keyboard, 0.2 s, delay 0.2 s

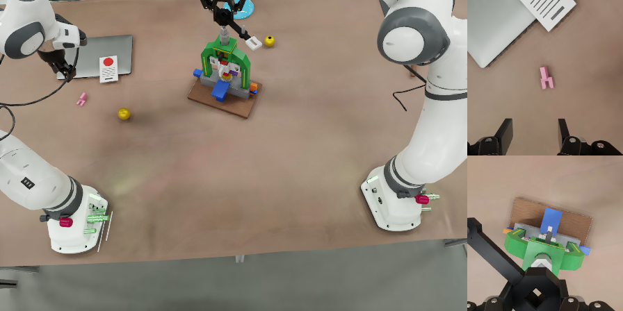R -37 695 770, 0 100 0, -99 0 10, 47. L -588 859 690, -23 97 7, 81 23 -54, 49. Camera 1057, -1 91 41, 100 1 0

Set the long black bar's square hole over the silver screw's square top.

R> f4 w1 x41
